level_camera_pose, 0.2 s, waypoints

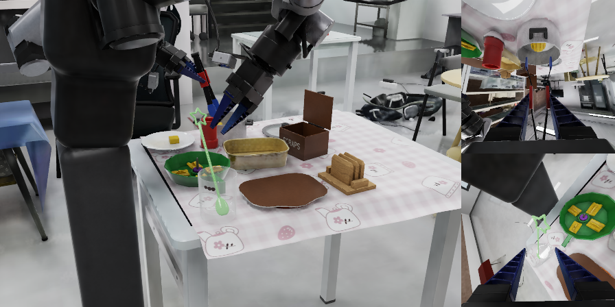R -27 322 948, -66 73 -18, 32 49 81, 63. L -83 312 1351, 80 59 -9, 11 0 99, 39. Camera 495, 0 37 93, 100 1 0
R493580487434573482532549581063 L479578588580559491511500599039

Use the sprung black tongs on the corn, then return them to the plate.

R492582486434573483533548581064 L479578588580559492510500599038
